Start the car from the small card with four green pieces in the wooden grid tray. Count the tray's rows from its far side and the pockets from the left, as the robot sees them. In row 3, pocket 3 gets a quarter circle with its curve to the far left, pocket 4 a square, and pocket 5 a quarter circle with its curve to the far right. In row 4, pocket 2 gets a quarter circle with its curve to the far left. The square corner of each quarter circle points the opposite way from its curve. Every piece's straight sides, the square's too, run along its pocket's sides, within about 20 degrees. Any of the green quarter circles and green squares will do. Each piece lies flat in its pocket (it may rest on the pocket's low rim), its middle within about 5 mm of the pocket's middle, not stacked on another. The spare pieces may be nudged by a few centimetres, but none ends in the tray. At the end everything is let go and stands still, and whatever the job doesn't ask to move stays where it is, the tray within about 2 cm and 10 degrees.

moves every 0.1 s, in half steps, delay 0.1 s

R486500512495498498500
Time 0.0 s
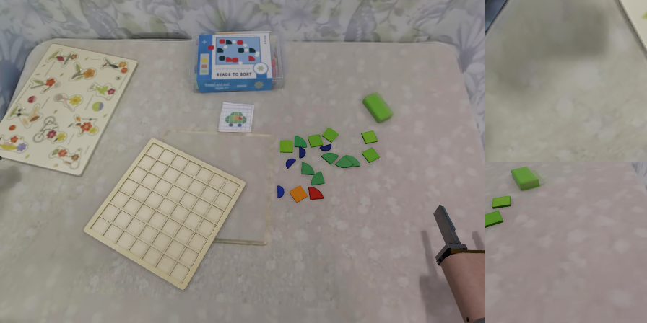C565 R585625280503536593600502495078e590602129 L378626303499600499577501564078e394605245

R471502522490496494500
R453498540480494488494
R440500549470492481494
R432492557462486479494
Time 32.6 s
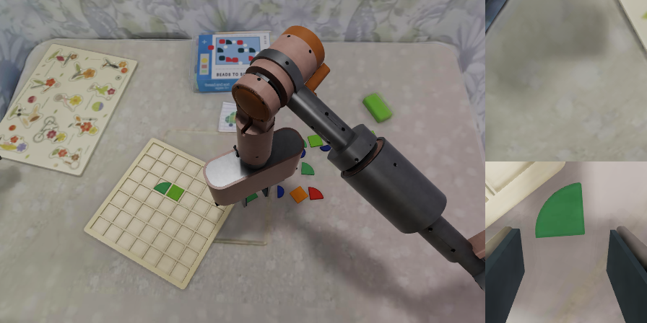C565 R502641293500600500590501544037e569593254 L378626303499600499577501564078e394605245

R499502498500492500500
hold
hold
hold
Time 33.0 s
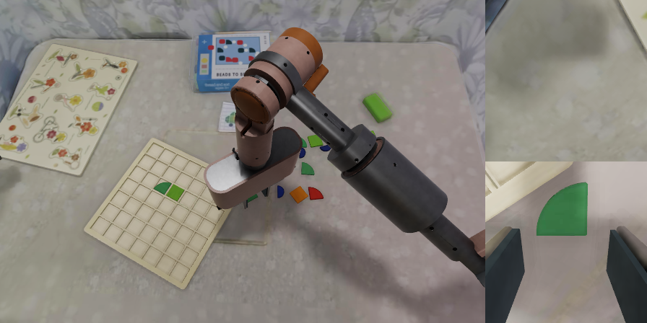C565 R502642293500600500587500549037e570592254 L378626303499600499577501564078e394605245

R498508501
R496518502500498500500
R496520500
R500520500
R500514500
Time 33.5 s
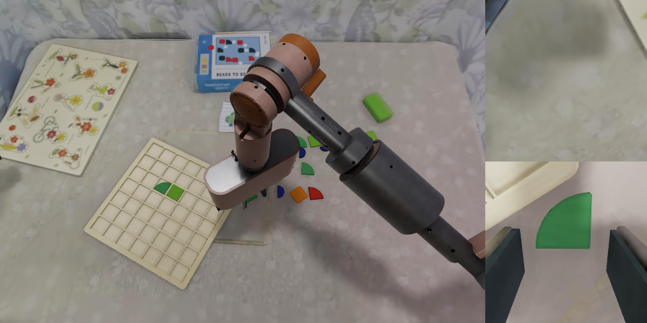C565 R501644294499600500587500550037e570593254 L378626303499600499577501564078e394605245

R500510500
R500504500500498500483
R500502500500498500483e494508492
R500502500500500500494e492508493
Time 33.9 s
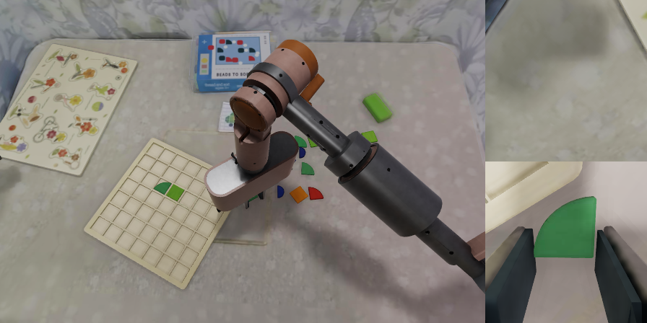C565 R501646294499600500586500551025e569593253 L378626303499600499577501564078e394605245

hold
hold
hold
R495482498498504501506
R488462499499506503500
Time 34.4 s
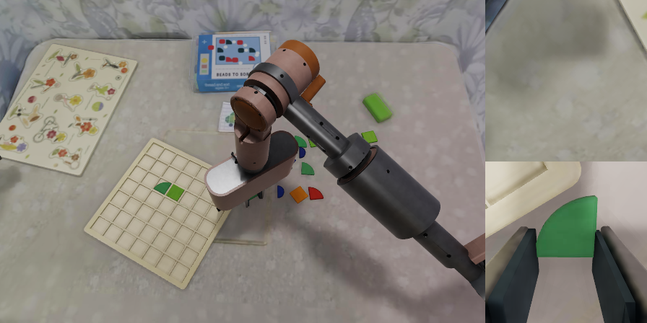C565 R501646294499600500586500550024e568594252 L378626303499600499577501564078e394605245

R453450501503524510500
R423442503504540516500
R393450501501552524500
R377462502501560529500
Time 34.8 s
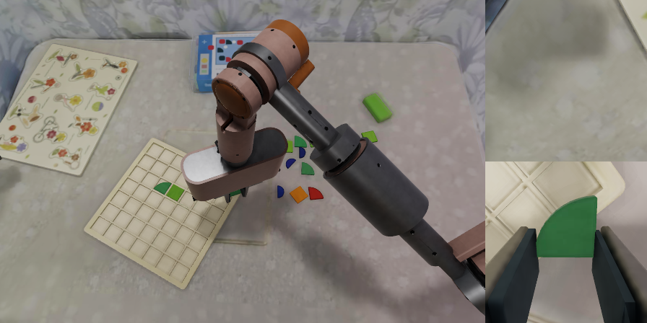C565 R490636294492600502595508529024e561593252 L378626303499600499577501564078e394605245

R372478500497560529500
R371488498493560530500
R372500500489560530500
R372508500487560531500
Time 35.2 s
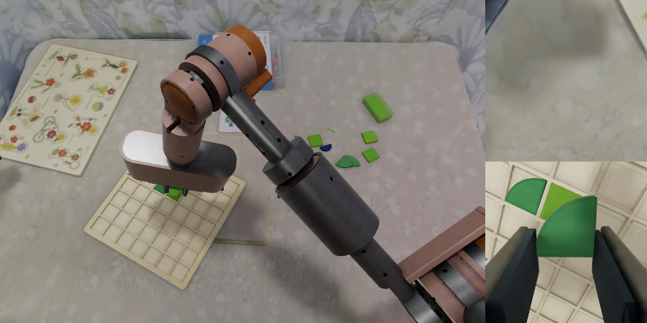C565 R464632295473596507594528483024e548594247 L378626303499600499577501564078e394605245

R401522499489546526500
R433532500493528517500
R471534501496516506500e511494512
R497532504
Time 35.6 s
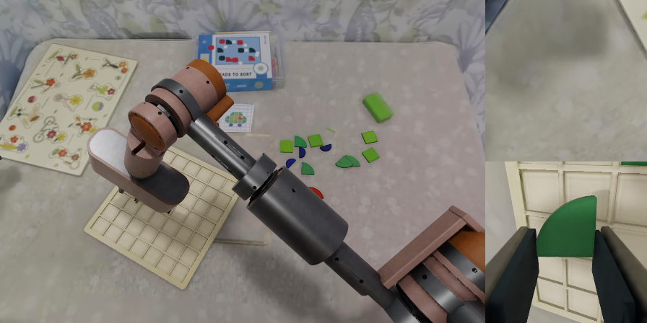C565 R446636295459591510579541453024e544593247 L378626303499600499577501564078e394605245

R505520504
R503508501
hold
Re506496508
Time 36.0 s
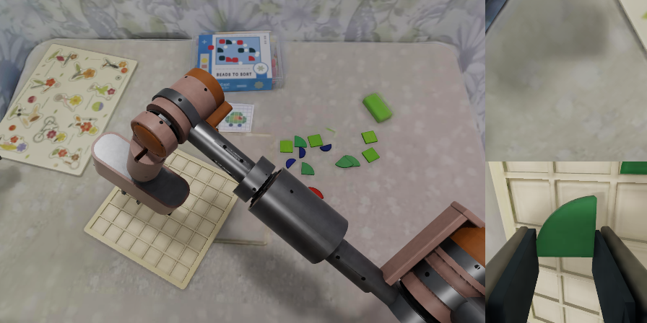C565 R446640295460591511578540452024e545593247 L378626303499600499577501564078e394605245

Re506496508
hold
hold
hold
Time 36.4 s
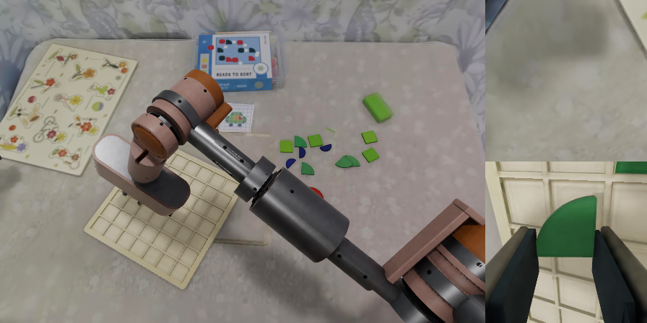C565 R446640295460591511578540453024e546592248 L378626303499600499577501564078e394605245

hold
R501502502
R501504502500498500500
R501504502
R501504502
hold
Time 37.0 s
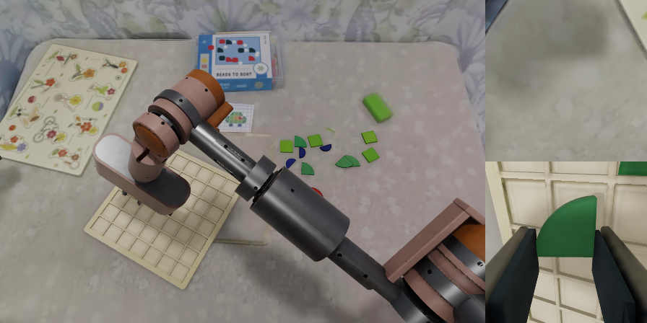C565 R446640295460591511579540453024e546592248 L378626303499600499577501564078e394605245

Re507494510
R500502500500500500515e508492512
R501502502500500500515
R500502500498500501505
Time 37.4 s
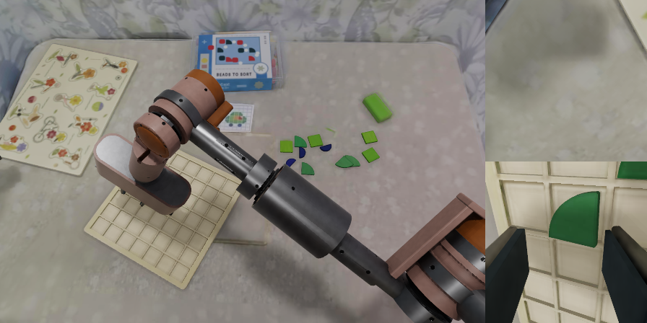C565 R446641295460591511579540454036e547592249 L378626303499600499577501564078e394605245

hold
hold
hold
hold
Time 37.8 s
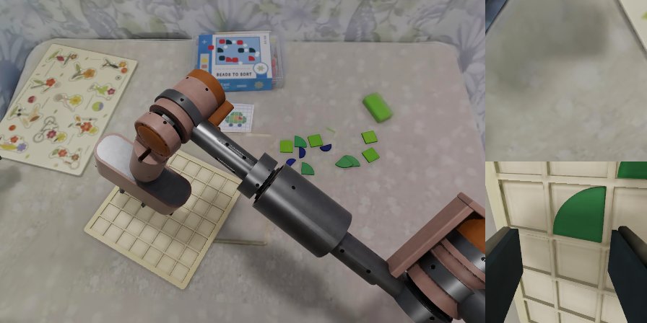C565 R446641295459591510579540453038e547592249 L378626303499600499577501564078e394605245

hold
R514490502501498497500
R529478503502496495500
R565476509502492490500
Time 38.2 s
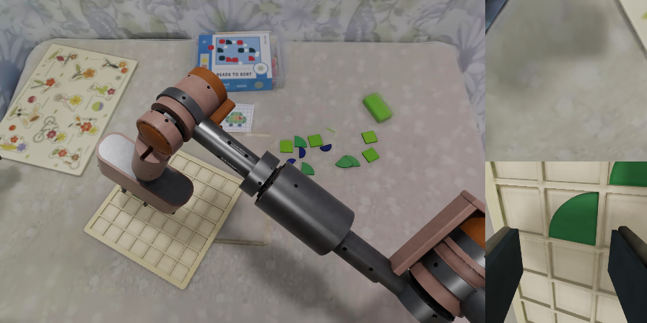C565 R448640296461591510580539454038e549591250 L378626303499600499577501564078e394605245

R593478515500490487500
R618484521500488482500
R627484521502486481500
R634490521500486482500
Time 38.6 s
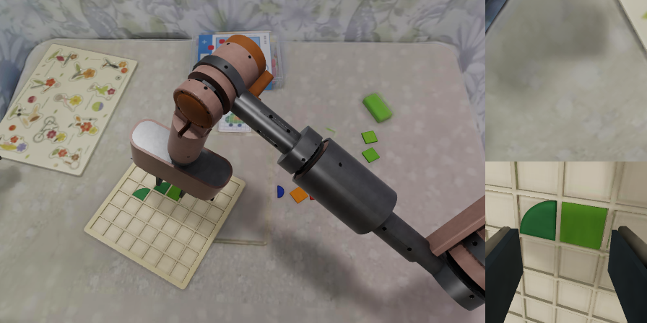C565 R468636298470595507587531461038e559590255 L378626303499600499577501564078e394605245

R634494521499486480500e563504504
R634498521499486480500e557508498
R633500520497486481500
R636506521497486481500
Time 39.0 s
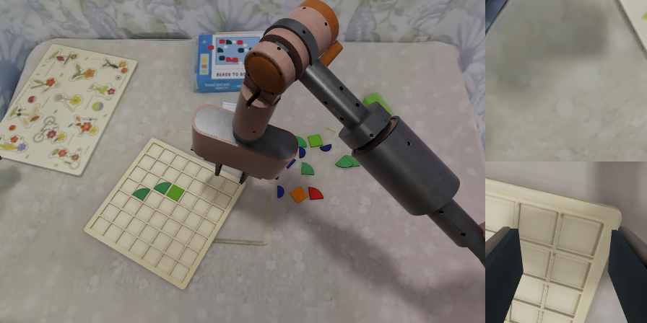C565 R495635302483598504594518472038e572589257 L378626303499600499577501564078e394605245

R634508521497486481500
R616512517496488484500e546508488
R601516514497490486500e534516483
R569520508498494492500
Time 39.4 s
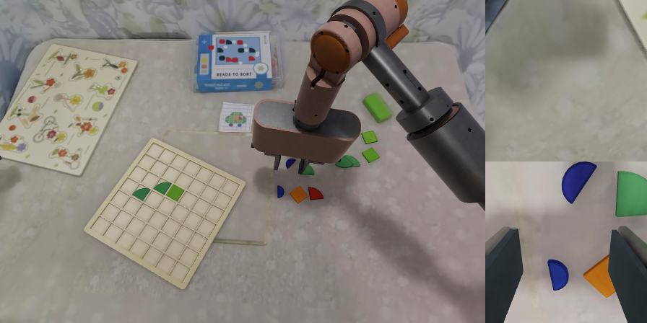C565 R520637306495600501598505482038e584589257 L378626303499600499577501564078e394605245

R551522508499496494500
R527518504
R512514501e494514488
R504508500e488514490
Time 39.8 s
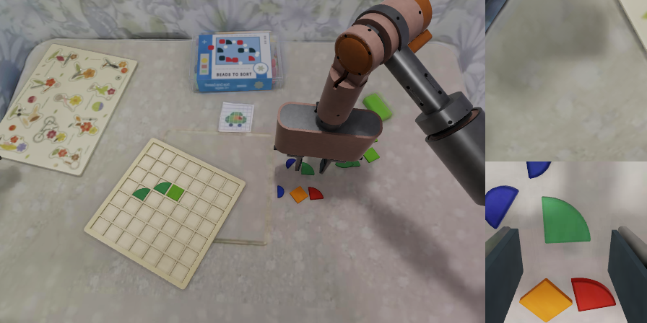C565 R529640307499600501599501485038e588590255 L378626303499600499577501564078e394605245

R499504498
hold
hold
R498508501500498500500
R496518502500494500500
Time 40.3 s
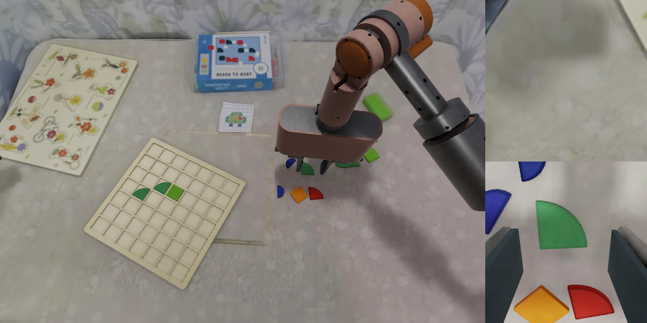C565 R529642307499600500599501485038e587592253 L378626303499600499577501564078e394605245

R498522501
R500522500
R499516498e487514488
R499510498e486514489
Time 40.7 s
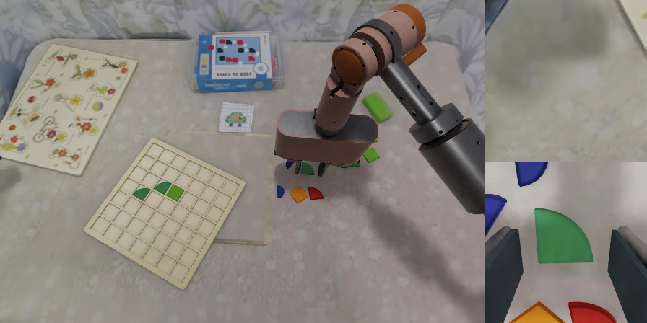C565 R529645308499600501599501487038e587593253 L378626303499600499577501564078e394605245

R497504499500500500482
R500502500500500500482
R500502500500500500493
hold
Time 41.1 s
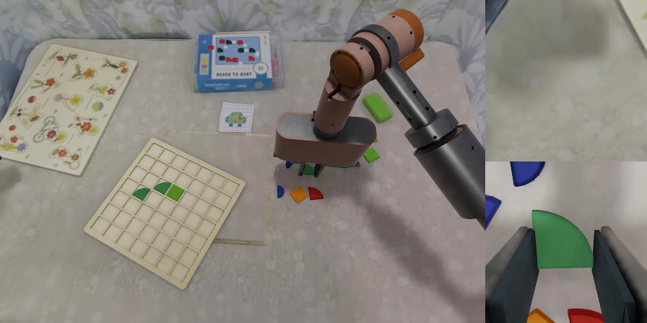C565 R529646307499600500599501487024e585594251 L378626303499600499577501564078e394605245

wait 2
R495484498500500500507
R489468496500502500500
R461454490500508504500
R436446485501510506500
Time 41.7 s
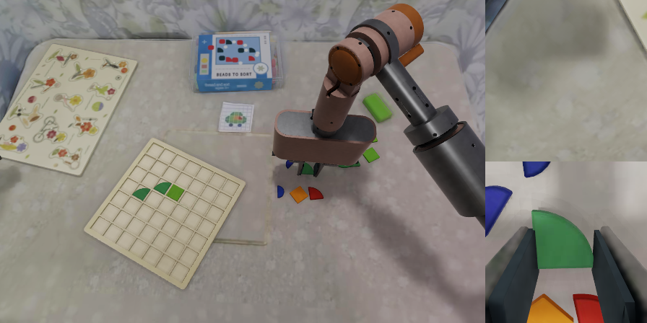C565 R527643307499600500599501485024e583594252 L378626303499600499577501564078e394605245

R409454479500514509500e430504500
R392464474501516511500e418508493
R384474469502518513500
R385482469501518511500
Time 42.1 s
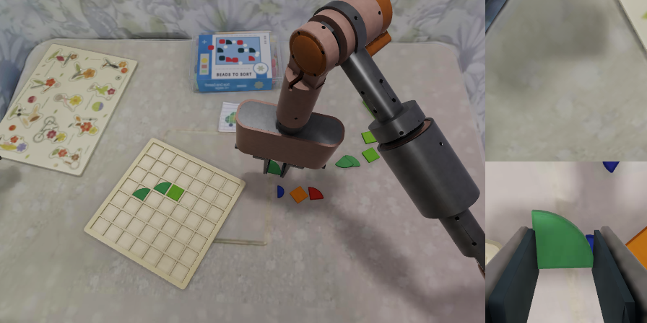C565 R509634303493600501596507474024e570594252 L378626303499600499577501564078e394605245

R384490469499518512500
R381496469499518512500
R383506468498518510500
R384512467498518510500
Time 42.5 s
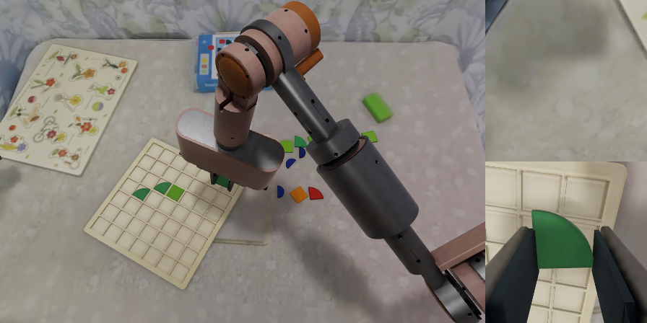C565 R485632297485599503590515460024e556594249 L378626303499600499577501564078e394605245

R411522476498512510500
R436528481499508507500e478500491
R473532491e504500503
R498532501
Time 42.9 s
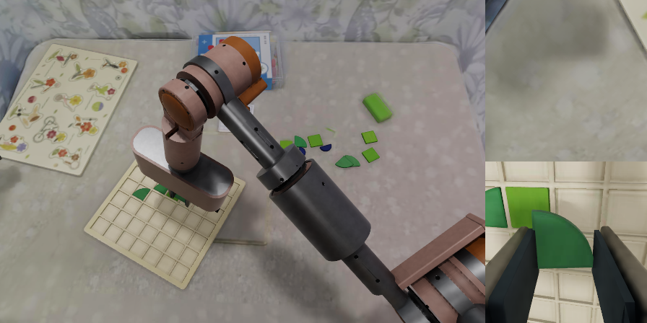C565 R469637292479598503585520452024e547595246 L378626303499600499577501564078e394605245

R505520502
R503506501
Re510494511
Re508494512
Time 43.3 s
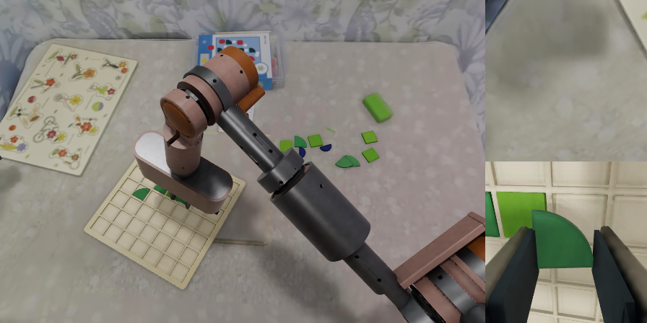C565 R469640292479598503585520452024e548595246 L378626303499600499577501564078e394605245

hold
hold
hold
hold
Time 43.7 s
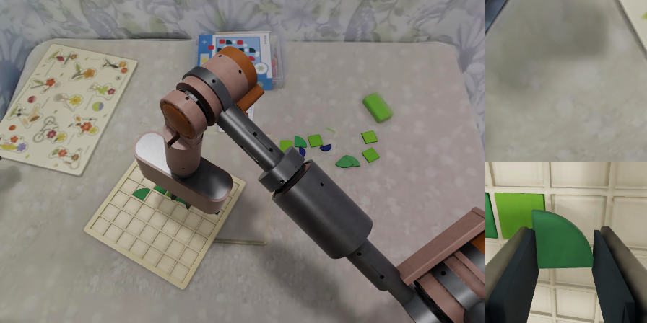C565 R469640292479598504585520452024e549595247 L378626303499600499577501564078e394605245

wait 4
R503504501
R504508500
R504510500
R503512501
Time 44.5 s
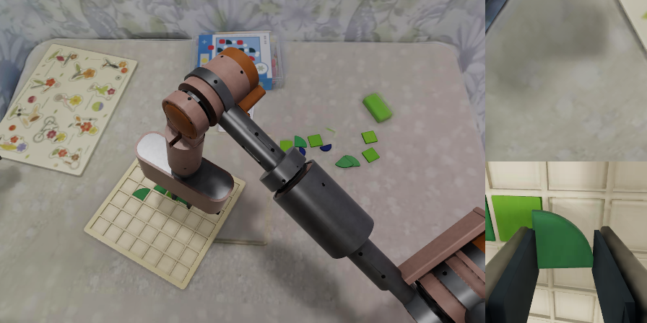C565 R469641293479598504585520452024e550595247 L378626303499600499577501564078e394605245

R501508502e513494512
R502506499e514490515
R504502503500500500515
R501500502500500500515
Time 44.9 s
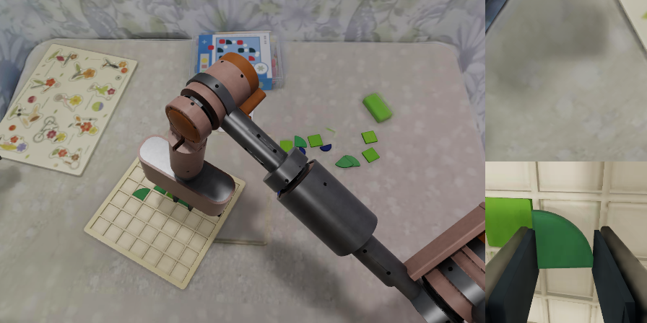C565 R470643292479598503585520452029e551594248 L378626303499600499577501564078e394605245

R500500500500500500505
hold
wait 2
R499486503
R500472504
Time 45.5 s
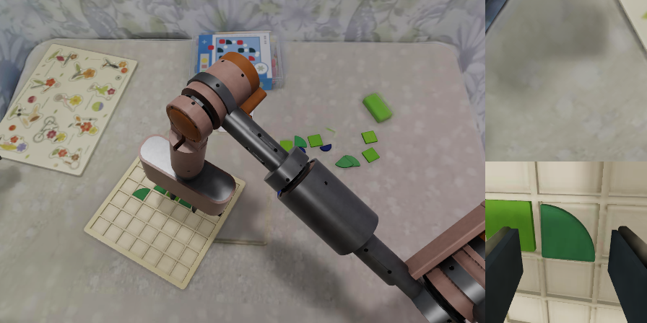C565 R470642293479598503585520452038e552594249 L378626303499600499577501564078e394605245

R500450518500500500513
R499432530500500500513
R499420547502500499522
R500420558500500500519
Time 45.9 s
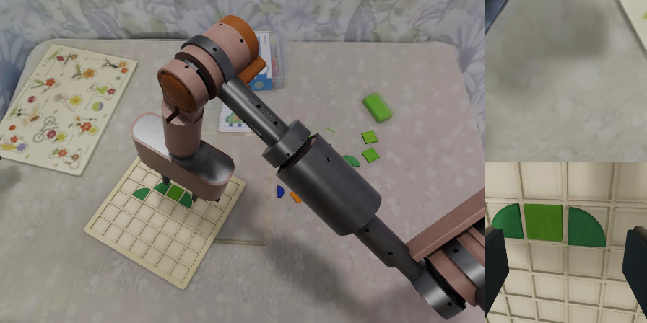C565 R470632297480598503585519451058e550588253 L378626303499600499577501564078e394605245

R499438552500500500505
R500458540
R501480520
R500494504
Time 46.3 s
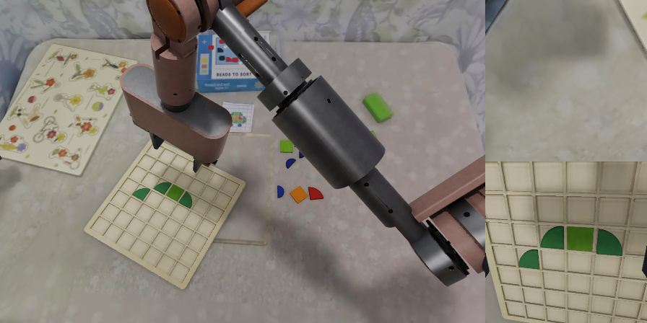C565 R470621306480598504585519451070e547579260 L378626303499600499577501564078e394605245

hold
hold
hold
hold
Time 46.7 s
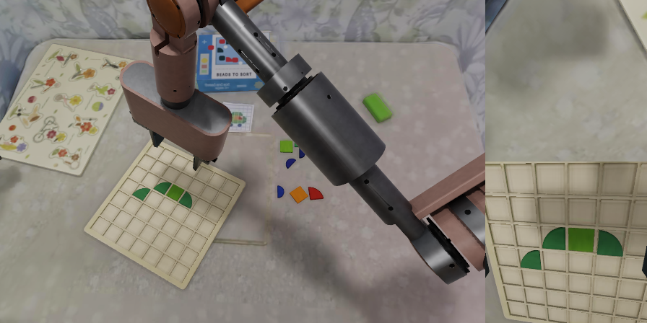C565 R470620306480598504585519451070e547578260 L378626303499600499577501564078e394605245

hold
hold
hold
hold
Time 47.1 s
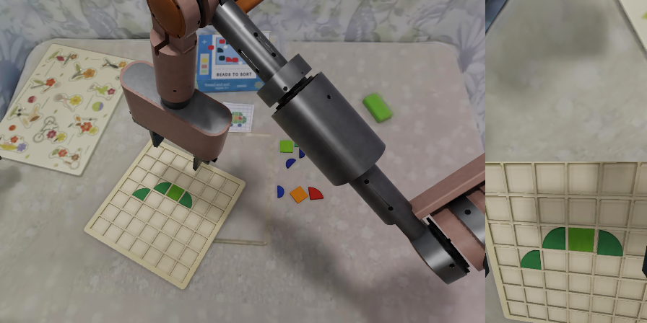C565 R470620306480598504585519451070e547578260 L378626303499600499577501564078e394605245

hold
hold
hold
hold
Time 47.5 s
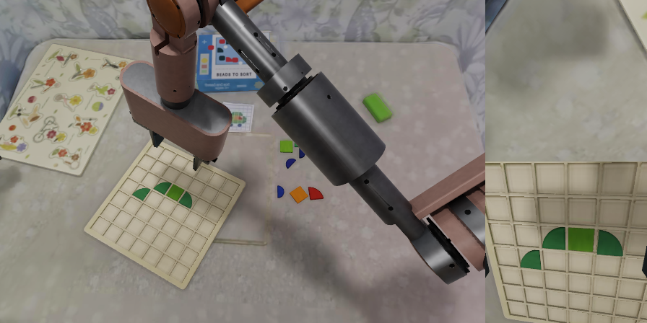C565 R470620306480598504585519451070e547578260 L378626303499600499577501564078e394605245

done
